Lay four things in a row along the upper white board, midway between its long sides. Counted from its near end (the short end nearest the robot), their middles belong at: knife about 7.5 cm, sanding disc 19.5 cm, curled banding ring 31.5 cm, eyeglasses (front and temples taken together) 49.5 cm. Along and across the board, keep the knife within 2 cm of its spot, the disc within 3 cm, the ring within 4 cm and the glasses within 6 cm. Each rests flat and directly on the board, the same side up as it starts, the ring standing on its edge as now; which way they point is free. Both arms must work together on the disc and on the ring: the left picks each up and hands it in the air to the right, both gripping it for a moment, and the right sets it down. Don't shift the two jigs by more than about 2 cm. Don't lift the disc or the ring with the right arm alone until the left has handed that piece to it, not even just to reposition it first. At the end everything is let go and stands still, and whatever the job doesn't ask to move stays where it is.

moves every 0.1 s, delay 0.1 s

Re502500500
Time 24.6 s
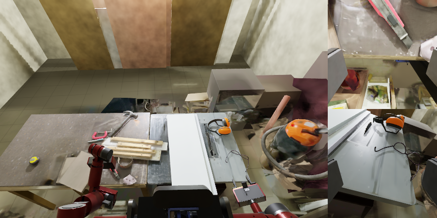C546 R620763350497537593594470515078e626731217 L403763363500600499600500506078e403741318

R502499501500498500500e509499500
R503498501501496499500e518498501
R504496502501495499500e527495502
R506497501500493499500e536493503
R506494502501491499500e542489506
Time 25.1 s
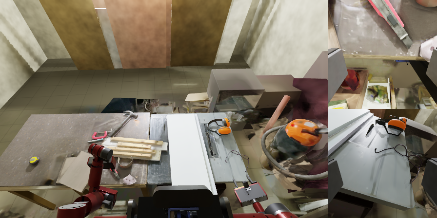C546 R622762351490535593593470521078e636728218 L403763363500600499600500506078e403741318

R507494503500490498500e548486509
R507494503499489498500e552481512
R506492503498488498500e554476516
R506492503497487497500e554471520
R505490503496486497500e553466524
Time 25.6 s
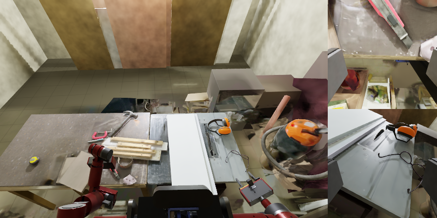C546 R625758352471538588586470541078e661717226 L403763363500600499600500506078e403741318

R504490503495486497500e550461528
R502490503494486497500e545458532
R502490503493487496500e541454535
R500490502491488496500e536450538
R498491501490488496500e529450540
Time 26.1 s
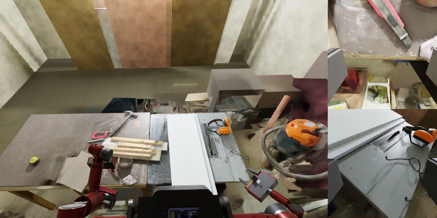C546 R626753354454550573573474563078e683696243 L403763363500600499600500506078e403741318

R497491501491488495500e521452539
R497492501491490494500e514455537
R497493500491492494500e509457536
R497493500492492494500e504460533
R496494499492493495500e501464530
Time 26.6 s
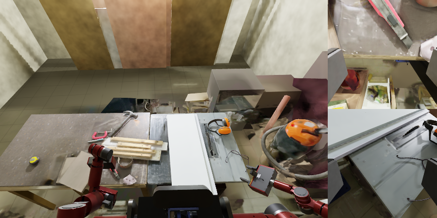C546 R623749353448565555559481579078e691672261 L403763363500600499600500506078e403741318

R497495500493495495500e498469526
R498497499494496496500e497476521
R498498499496497497500e497483514
R499499500498499498500e497490508
Re499496503
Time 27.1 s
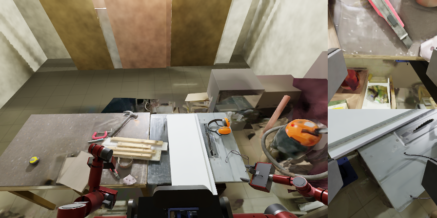C546 R622747353449573545553485583078e690661271 L403763363500600499600500506078e403741318

hold
hold
hold
hold
R503501500e500499501
R509504503498500499500e499496505
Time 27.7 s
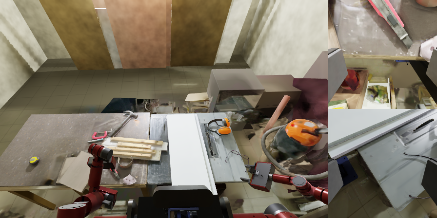C546 R623747353449573545553486584078e689659273 L403763363500600499600500506078e403741318

R518507507497500497500e499492512
R526514507495500495500e498491517
R531515512494500495500e498489522
R533517516494500495500e497490528
R533518519494500496500e496492533
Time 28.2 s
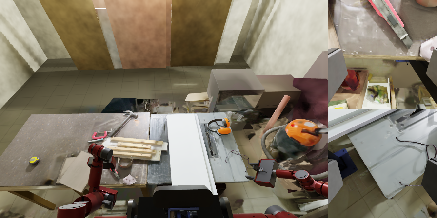C546 R636753360455580539552488584078e688656282 L403763363500600499600500506078e403741318

R530517523495499497500e494495537
R527517528497499498500e494500540
R522518532498498500500e493506541
R517519534499498501500e493512541
R512520535501499502500e493517539
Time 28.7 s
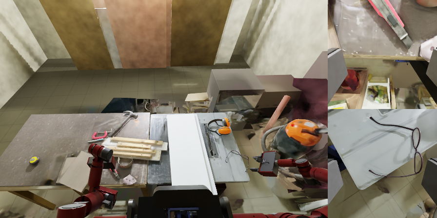C546 R649761376455582535550490586078e684657301 L403763363500600499600500506078e403741318

R508521535503499503500e493521536
R505522533503500503500e493525532
R504521529504500504500e493526527
R503519524504500504500e494525521
R502517519503501503500e495522516
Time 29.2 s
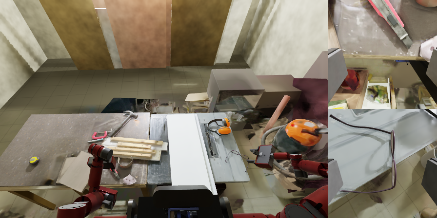C546 R652770394450576541550487585078e681667316 L403763363500600499600500506078e403741318

R501513513503501502500e496517511
R501509507e498510506
R500504502e499505502
hold
hold
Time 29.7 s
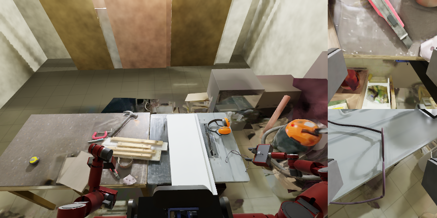C546 R653773398449574544551486585078e679673320 L403763363500600499600500506078e403741318

hold
hold
R500505501500500500460
R501510503500500501460
R500513503500499501470
R500514502499499500488
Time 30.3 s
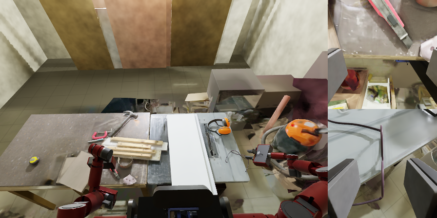C546 R653776399448573544551486585036e678676321 L403763363500600499600500506078e403741318

R500513502499499500495
R500513502
R500514502
R499514502
R499513501
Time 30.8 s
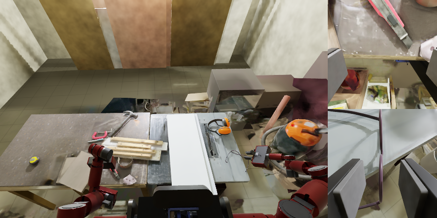C546 R653783400448574543551487585032e676682325 L403763363500600499600500506078e403741318

R500512501
R500510501
R499509501
R499505500
hold
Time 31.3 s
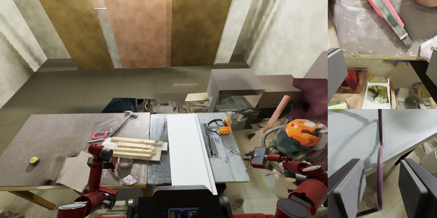C546 R653788400447574543551487585032e675686326 L403763363500600499600500506078e403741318

R500500500500500500468
R500500500500500500468
R500500500500500500485
hold
hold
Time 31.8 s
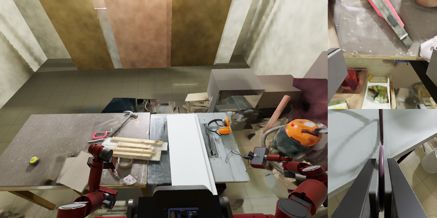C546 R653788400447574542551487585003e675684326 L403763363500600499600500506078e403741318

hold
R500492499
R499483498
R498475499
R497471499
R490469505501503500497
R482468510501505499497
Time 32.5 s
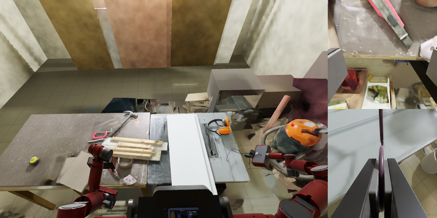C546 R651776400449574543552487584003e677675323 L403763363500600499600500506078e403741318

R473465514501506499497
R468464518501507500497
R465464519501507500497
R464464519501507500497
R464463519501507500497
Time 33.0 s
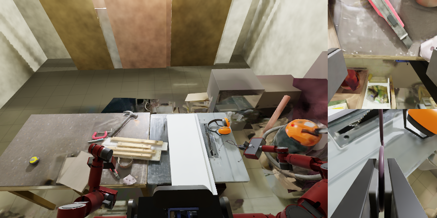C546 R635759408456575550564486576003e675662321 L403763363500600499600500506078e403741318

R464464519501507499497
R466466518501506499497
R467467517501505499497
R475475513501504499497
R482483509501502499497
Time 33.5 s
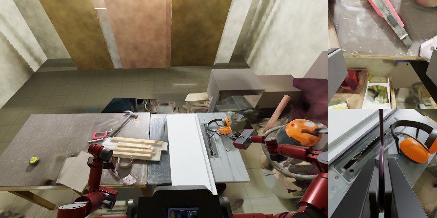C546 R619743416464575556572485567003e667651325 L403763363500600499600500506078e403741318

R491492504
R497497501
hold
hold
R498500506501501499497e497501504
R491502522503501497497e487506515
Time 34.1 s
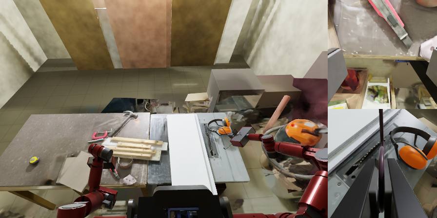C546 R617741418466574557573483566003e661650329 L403763363500600499600500506078e403741318

R480505540505501495498e474513529
R465508552507503494498e462521539
R448513557507504495498e451531543
R433520553506505497498e441539543
R422527541504506500498e436546537
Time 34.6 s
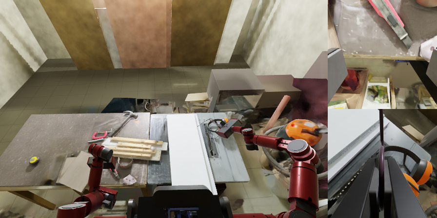C546 R597745446478569569576468556003e642662344 L403763363500600499600500506078e403741318

R418536524500508503498e434550527
R422543508496510504498e434550517
R429547492493510506498e439546508
R441545482491510506498e449538501
R457536480491508504498e461529497
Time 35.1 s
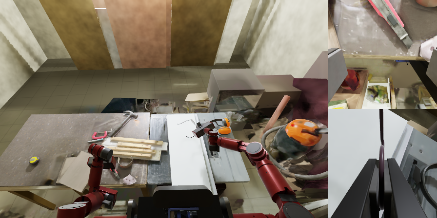C546 R562766449487573567588477542003e613683353 L403763363500600499600500506078e403741318

R472523484494504503498e478517497
R488509493e492506499
R498502498
hold
hold
